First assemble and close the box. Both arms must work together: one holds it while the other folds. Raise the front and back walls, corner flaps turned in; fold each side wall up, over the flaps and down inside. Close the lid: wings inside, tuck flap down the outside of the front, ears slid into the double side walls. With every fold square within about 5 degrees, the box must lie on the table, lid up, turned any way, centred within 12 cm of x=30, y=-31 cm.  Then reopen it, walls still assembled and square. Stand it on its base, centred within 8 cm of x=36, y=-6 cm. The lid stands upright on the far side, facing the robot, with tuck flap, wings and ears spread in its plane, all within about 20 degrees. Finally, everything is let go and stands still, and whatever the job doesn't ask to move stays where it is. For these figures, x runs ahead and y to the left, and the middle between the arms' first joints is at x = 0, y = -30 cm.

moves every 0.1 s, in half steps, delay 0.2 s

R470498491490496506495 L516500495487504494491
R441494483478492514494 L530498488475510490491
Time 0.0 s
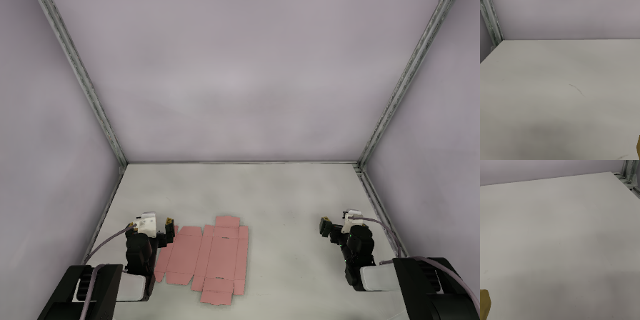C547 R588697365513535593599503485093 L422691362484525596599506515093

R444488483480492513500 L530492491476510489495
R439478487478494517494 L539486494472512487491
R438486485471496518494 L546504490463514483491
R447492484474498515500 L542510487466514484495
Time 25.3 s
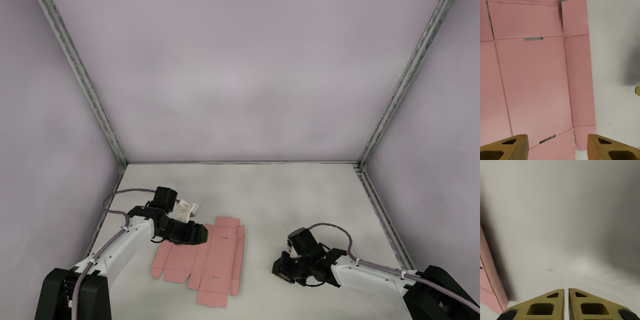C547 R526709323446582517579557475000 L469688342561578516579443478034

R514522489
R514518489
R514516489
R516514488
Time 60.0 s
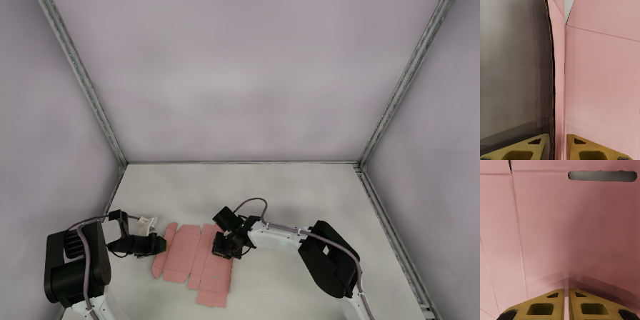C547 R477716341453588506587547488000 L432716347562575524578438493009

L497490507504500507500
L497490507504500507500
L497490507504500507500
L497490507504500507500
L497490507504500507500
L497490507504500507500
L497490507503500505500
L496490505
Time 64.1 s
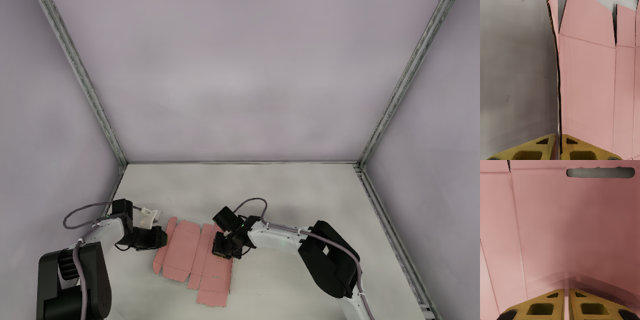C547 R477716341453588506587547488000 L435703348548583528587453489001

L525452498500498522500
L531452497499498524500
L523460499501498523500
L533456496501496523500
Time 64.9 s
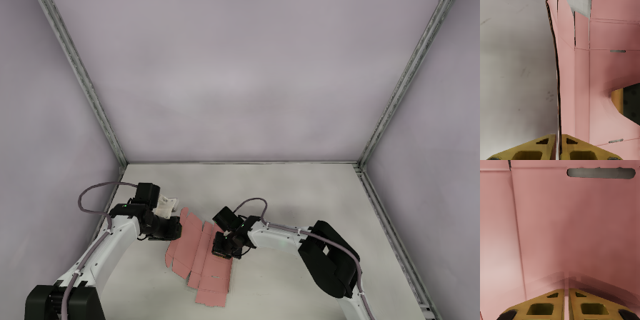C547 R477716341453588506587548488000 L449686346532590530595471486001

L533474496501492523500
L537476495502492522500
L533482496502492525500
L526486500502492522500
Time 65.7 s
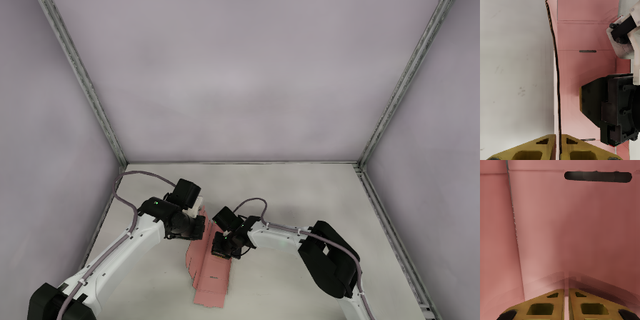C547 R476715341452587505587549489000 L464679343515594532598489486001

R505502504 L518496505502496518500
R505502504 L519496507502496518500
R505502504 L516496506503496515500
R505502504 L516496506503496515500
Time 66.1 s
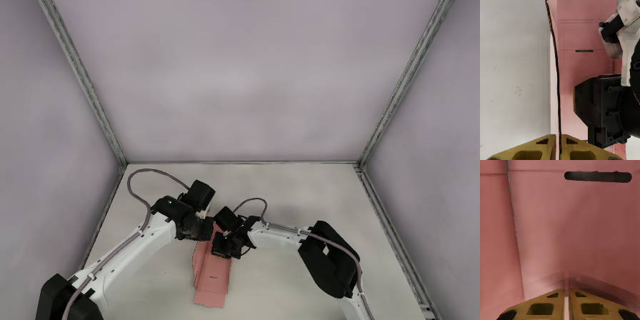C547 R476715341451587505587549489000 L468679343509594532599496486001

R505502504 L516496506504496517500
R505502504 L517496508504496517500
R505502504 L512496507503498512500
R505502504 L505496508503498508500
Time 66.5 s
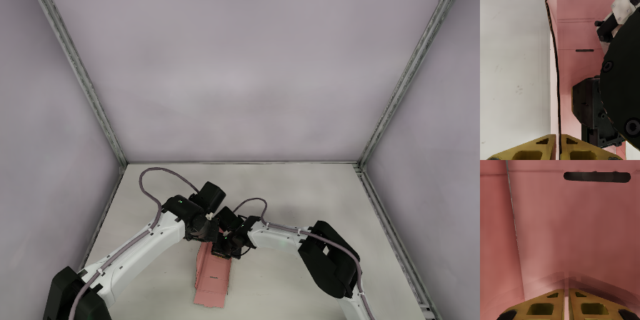C547 R476715341451587505587549489000 L471679342501594533599504487001

R505502504 L503496508
R505502504 L504496509
R505502504 L504496509
R505502504 L504496509
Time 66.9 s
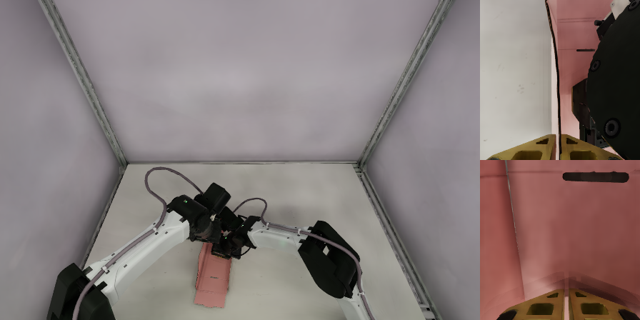C547 R476715341451587505587549489000 L471679342498594533599506488001

R505502504 L505496508
R505502504 L505496508
R505502504 L504496509
R505502504 L504496509
R505502504 L504496509
R505502504 L506496510
R505502504 L505496511
R505502504 L506496510
R503502505 L505496508
R503502505 L505496508
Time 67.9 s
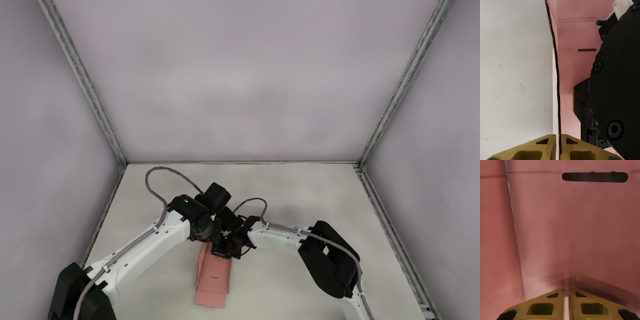C547 R476715341451587505587549489000 L471679342497594533599507488001

R503502505 L503496508502500499500
R505502504 L498496508502500496500
R505502504 L494496506500500493500
R505502504 L493496504501500490500
R505502504 L494496502501502490500
R503502505 L497496499501504494500
R503502505 L500496500502504496500
R503502505 L502498499502504496500
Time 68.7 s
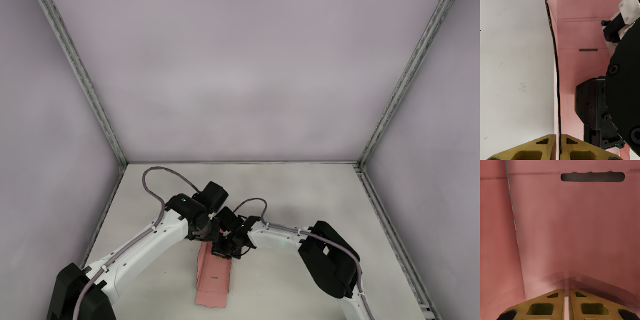C547 R476715341452587505587549489000 L470679342498595532599505490001

R503502505 L502498499502504496522
R503502505 L502498499502506496522
R502500503 L500498500502504496515
hold
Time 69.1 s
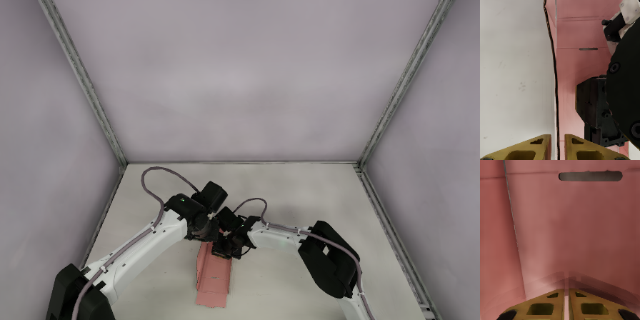C547 R477715341452588505587548488000 L470679342499595532599504490014

L501506502
L499508503
R500500504 L499508503
R500500504 L499508503
R507468503 L501484497
R515440502 L499462491
R535402499 L500438493
R554366496 L500420496
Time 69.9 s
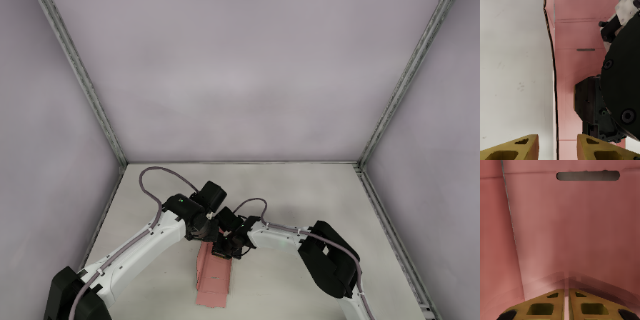C547 R477716341453588505587548488000 L470678342501594533599503489021

R559362507505500508500 L520438475
R562374522509498513500 L541466452
R553410523509498513500 L543492444493502504500
R546436516505494511500 L545508445496500505500
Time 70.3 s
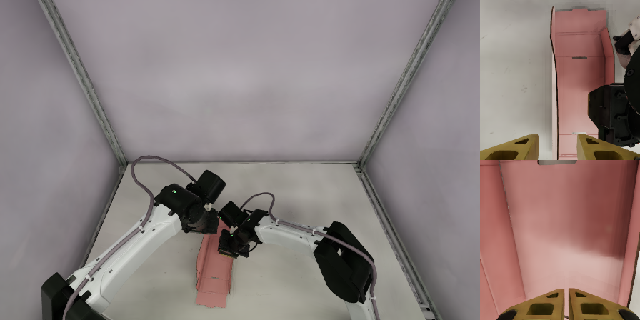C547 R484708338458591503590542486000 L471667343503593536599501489021

R540440510505492511500 L545518455500494504500
R536430512507492515500 L554526454503494505500
R522422512509492518500 L538528466502492506500
R519424504516486521500 L535536470502490506500
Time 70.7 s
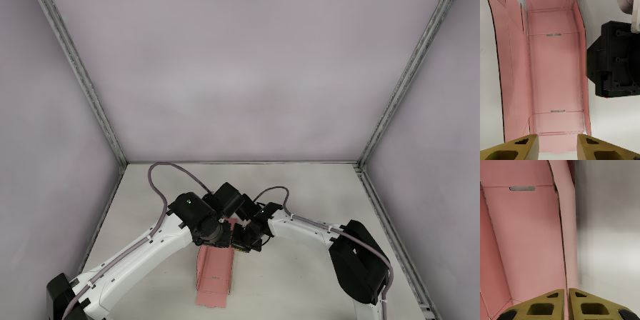C547 R495703342461592504591539484000 L482666331505595532599500484021

R520432494522478519500 L540542470503490508500
R524436489526474519500 L553550461501492509500
R508432505528478522500 L545546471501494509500
R514428510537472524500 L521556496517492504513
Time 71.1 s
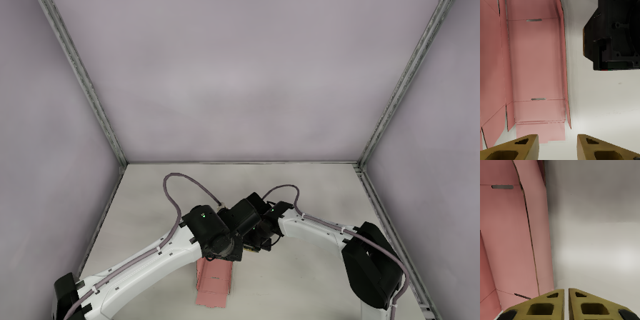C547 R503702340462593504592538488000 L490668324505595532599500485021

R524430511544468524500 L500566514531492499513
R542430506550462523500 L494572520542494495520
R544428510555460522500 L504552528552496485514
R539426513560458523500 L515538538558496479520
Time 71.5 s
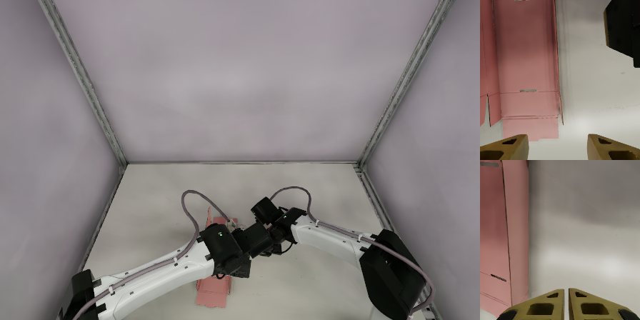C547 R510701336461592506592539502000 L491679318500594534599505486037

R539430513562456522500 L519536540560496478513
R538432511561456521500 L519528538547496481507
R539432513561456521500 L520516535535496485500
R536430512561454521500 L521502532526494485500
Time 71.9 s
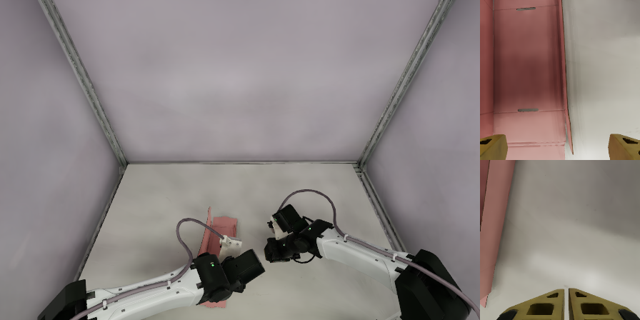C547 R521699333458589514590539521000 L489689319504586550599504485059

R536432508561452521500 L516500528520496490500
R535432503561450521500 L509502521516496495500
R534432502561448521500 L505504516512498497500
R535432499562448519500 L501504513511498498500
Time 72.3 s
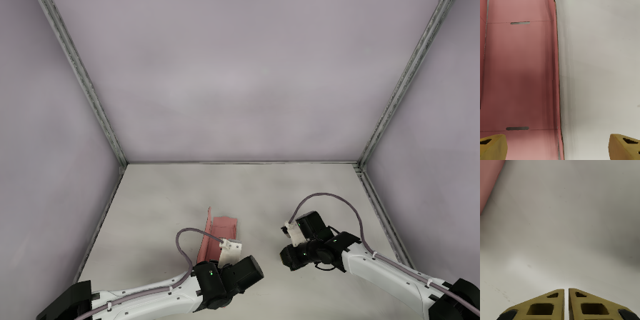C547 R534697330454585524583533545000 L491692321508581559599500486059

R534434497562448519500 L500504512510498501500
R533436493563446517500 L499502510510498501500
R532438491560446516500 L500502512510498501500
R513444491549454514500 L499502510510498501500
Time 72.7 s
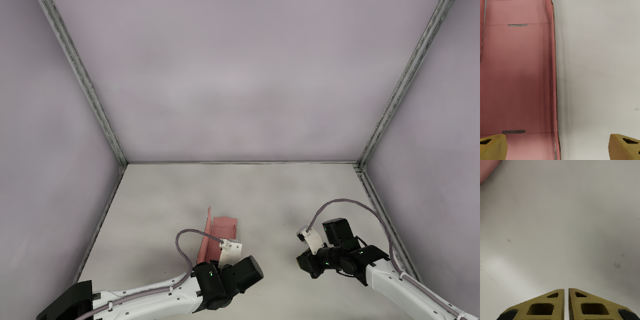C547 R546695328447579531573524564000 L491692322509580560599499486059

R509450487545456514500 L499502510508498502500
R505452485542458514500 L498502511508498502500
R513454487539464513500 L499502510508498502500
R507452488539466513500 L499502510508498502500
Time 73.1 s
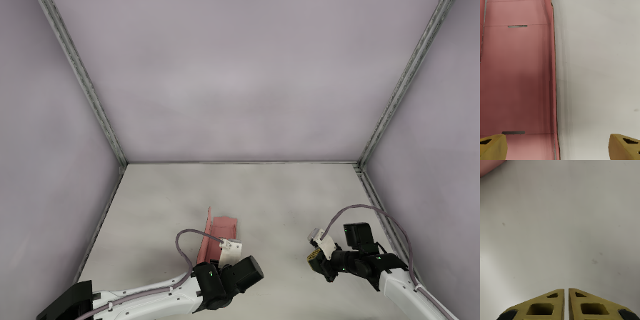C547 R553693327441573535562514577000 L491692322509580560599499487059

R500454488532472513500 L498502511508498502500
R495456489528478513500 L499502510508498502500
R496456491523482514500 L499502510508498502500
R494456494520484513500 L498502511508498502500
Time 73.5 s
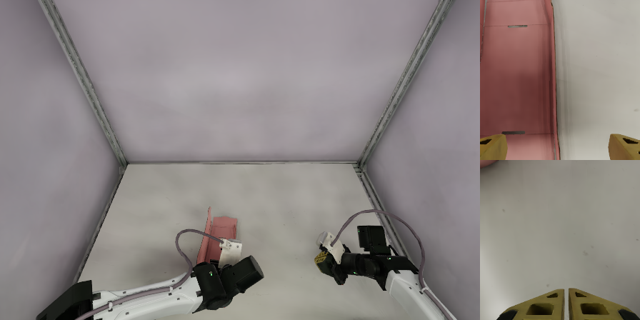C547 R557692326438570535555508583000 L491692322509580560599499487059

R493456497520486513500 L499502510508498502500
R493454500520488513500 L499502510508498502500
R493454504520490513500 L499502510508498502500
R494452506520490513500 L499502510508498502500
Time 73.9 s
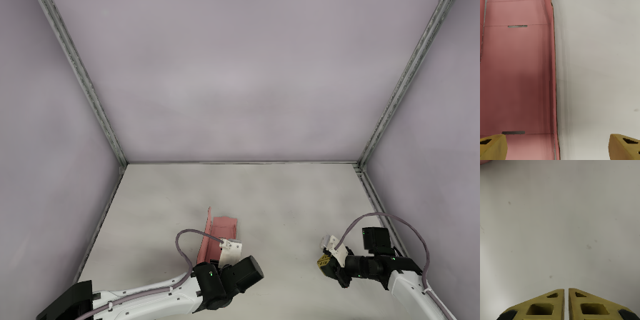C547 R559692323436569533552507585000 L491692322509580560599499487059

R489452509520490513500 L499502510508498502500
R488452510520492513500 L498502508507498500500
R486450511520492513500 L499504506
R485450514520492513500 L499504503
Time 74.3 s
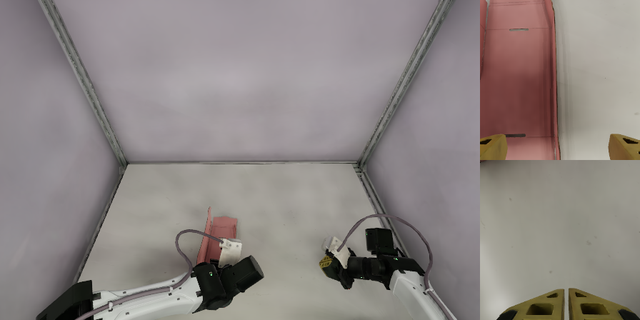C547 R560693323436569533552507585000 L491692322509578561599499487059

R485450514522492512500
R486450516522494512500
R486450516522494512500
R486450516522494512500
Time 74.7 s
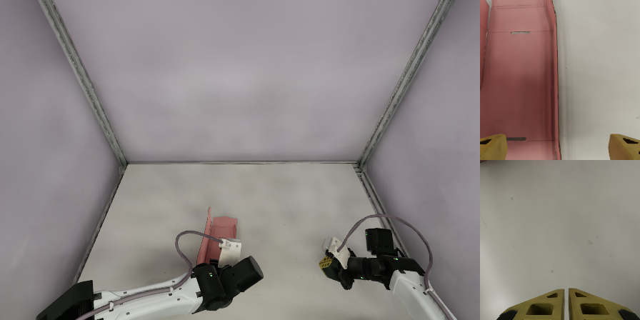C547 R560693322436569533551507586000 L491692323508577563599499488059

R486450516522494512500
R485450514520494513500
R487454513519494511500
R489458512516494511500
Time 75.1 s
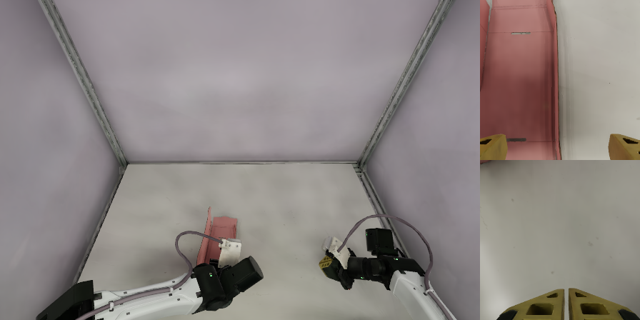C547 R560692322435569533551507586000 L491692323508577563599499488059

R489460512516494511500
R490460514516494511500
R490460514518494510500
R491460513518494510500
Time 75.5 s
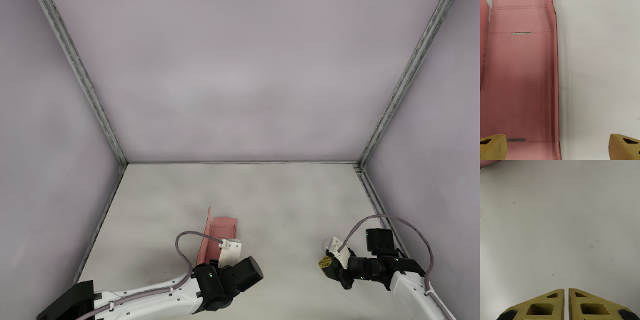C547 R560692322435568533551507586000 L491692323508577563599499488059

R491460513517496508500
R491460513515496509500
R491460513515496509500
R491460513515496509500
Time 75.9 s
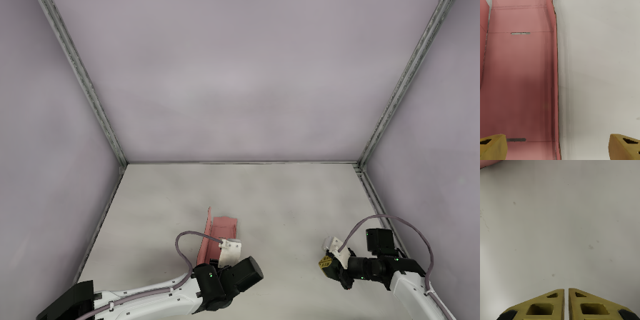C547 R560692322434568533550506586000 L491692323508577563599499488059

R490460514515496509500
R490460514517496508500
R491464513515496509500
R492468510513496509500
R492470510512496507500
R495472510512496507500
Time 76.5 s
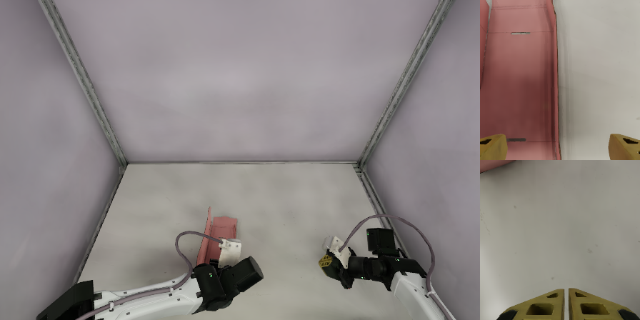C547 R559690323434567534550505586000 L491692323508577563599499488059

R495472510512496507500
R495472510512496507500 L500524514501500502486
R494472509512496507500 L499548529501498502486
R494474509510496505500 L497564540500498500477
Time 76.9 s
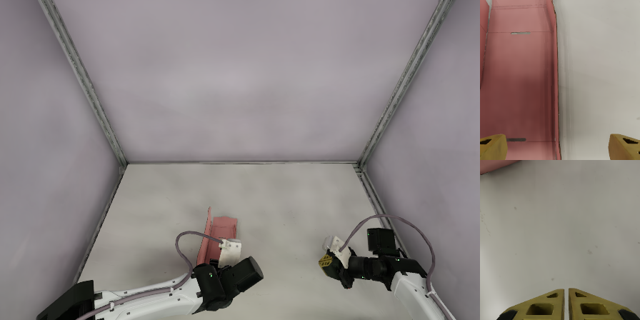C547 R559690323433566534550505586000 L491693323508577563599499488056

R494478509510496505500 L500556545501496497484
R494480506509498503500 L510538541502498492491
R494482506509498503500 L518528529502500489500
R494482506508498505500 L517526515501502490500
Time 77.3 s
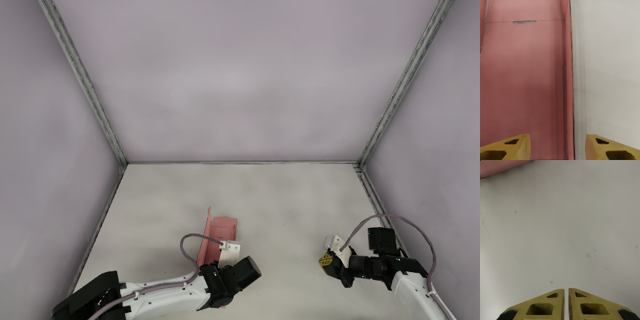C547 R559689323432565535549505587000 L489703326503578562599504489031

R494484506507498503500 L513524509499502491500
R494484506507498503500 L512522507498502494500
R494484506507498503500 L509518506498502494500
R497484507507498503500 L508518505498502494500
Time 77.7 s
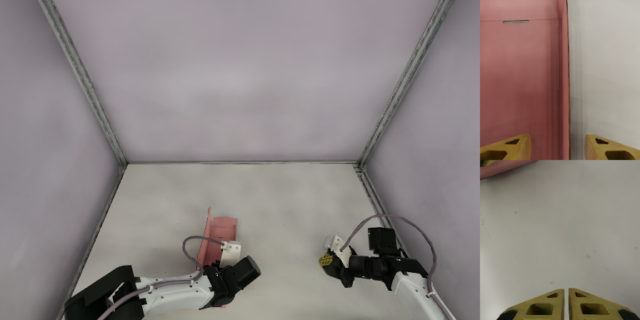C547 R559689323432565535549504587000 L490708329504577564599503490031

R497484507507498503500 L505514504497502495500
R496484505507498503500 L508514505497500495500
R496486505507498503500 L508514505497500495500
R496488505507498503500 L505512504497500495500
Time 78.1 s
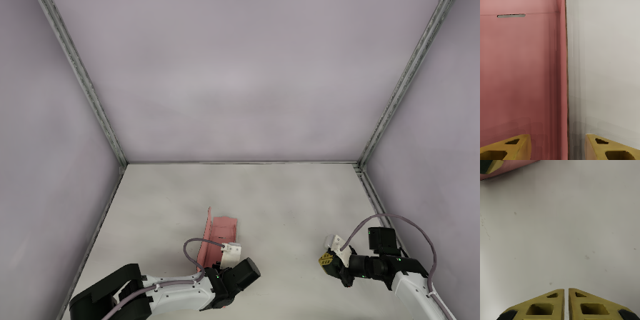C547 R559688324432564535549504587000 L490710329505577564599503489031

R496488505507498503500 L505510504497500495500
R496488505507498503500 L504506502496500493500
R496488505507498503500 L504504502497500495500
R496488505507498503500 L504504502497500495500
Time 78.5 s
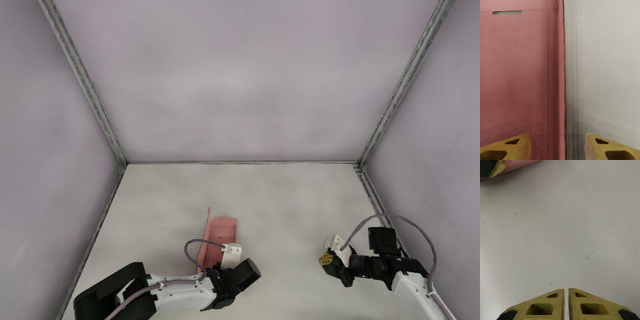C547 R559688324432564535549504587000 L490712329505576564599502489031

R498488504506498501500 L504504502497500495500
R499490506 L504504502497500495500
R500494504 L501504502495500496500
R499496503 L501504502495500496500
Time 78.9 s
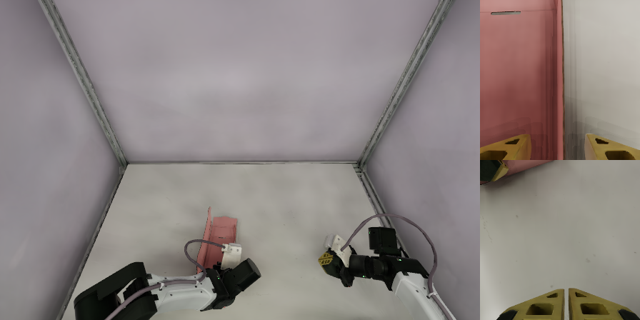C547 R559687324431563536549504587000 L491712330506576565599502489031

L501504502495500496500
L501504502495500496500
L501504502495500496500
L501504502495500496500
hold
L504502500
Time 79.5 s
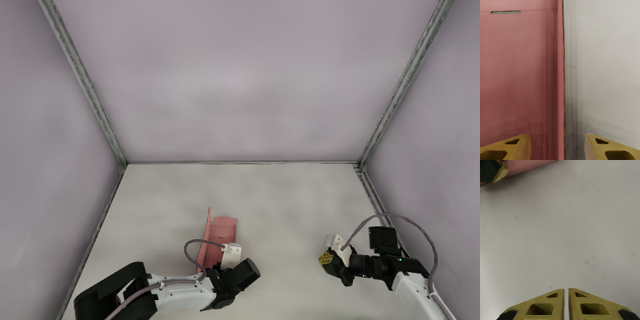C547 R558687324431563536549503587000 L490712330506577564599501489031

hold
hold
L503498501500500500470
L501498502500500500470
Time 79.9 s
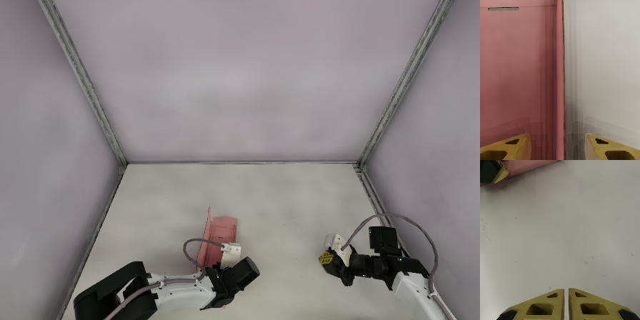C547 R558687324431563536549503587000 L491713330507577563599500489031

L501498502500500500489
hold
hold
hold
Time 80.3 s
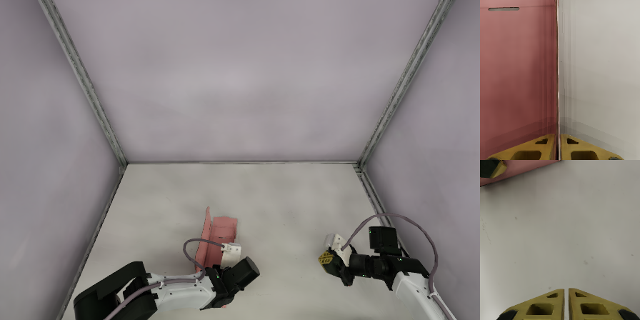C547 R559687324431563536548503587000 L491713330507577563599500489002

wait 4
L502500499500504500499
L503500498500508500499
L506500491500518500499
L509500485500526500499
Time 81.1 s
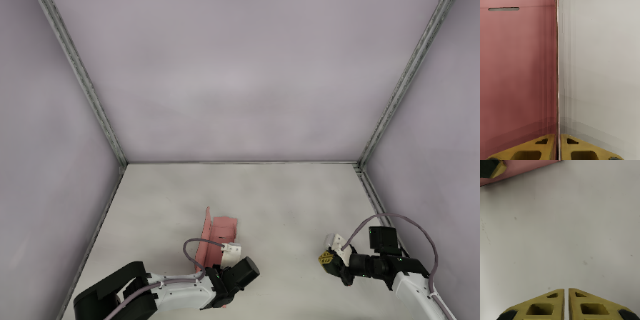C547 R559687324431563536548502587000 L491713330507577563599500489002

L510500479499536498499
L511500476499542498499
L510500475497546499499
L512500474497548499499
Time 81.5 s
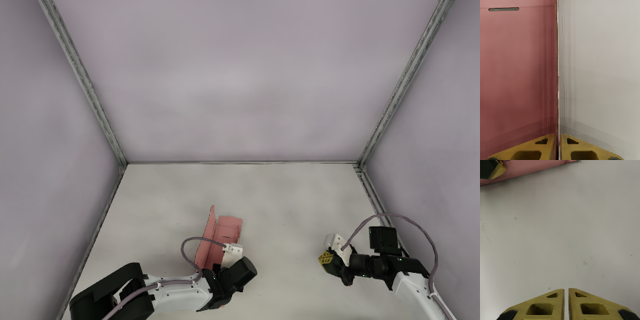C547 R559687324431563536548502587000 L492713330512577563598501480002

L512500474497550499499
L512500474500550500499
L512498474500550500499
L512500474500550500499
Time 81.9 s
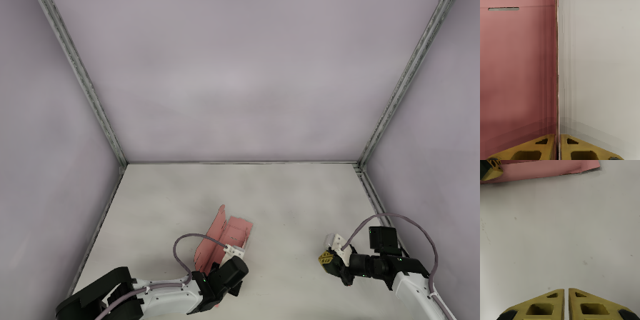C547 R559687324431563536548502587000 L493713327527577558591500459002

L510500475497550499499
L510500475499552498499
L511498476499552498499
L515498471499556498499
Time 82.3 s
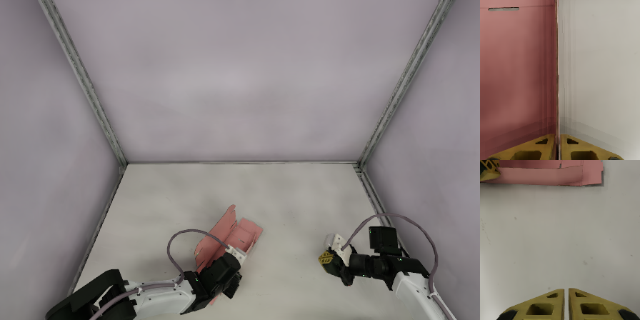C547 R559687324431563536548502587000 L493713326537577551581500441001

L515500471499554498499
L513500472499556498499
R479510504 L513500472499554498499
R457518506 L513500475499554498499
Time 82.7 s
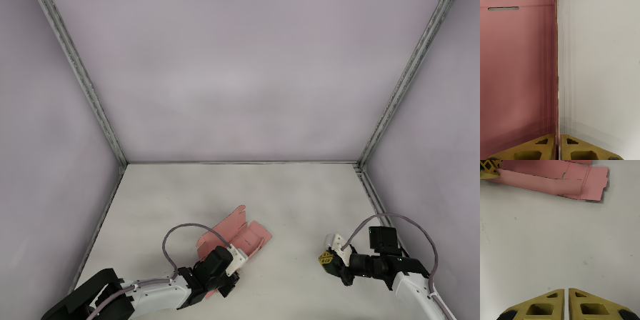C547 R559687324431563536548502587000 L494713326546578543568500427001

R442530509 L514500477497554499499
R444544510493508500500 L516498480497552499499
R470542512492514498500 L514500481497540499499
R478538517493518497500 L513500482497538499499
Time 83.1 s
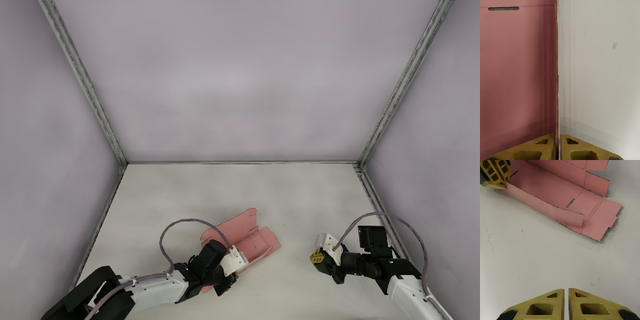C547 R551686325428561534543500590000 L495713325556577530548500412001

R479540516493516497500 L513498482496534498499
R476546511491514497500 L512498485494532499499
R482544509490514495500 L509498485496528498500
R489542509491514497500 L509498485496530498499
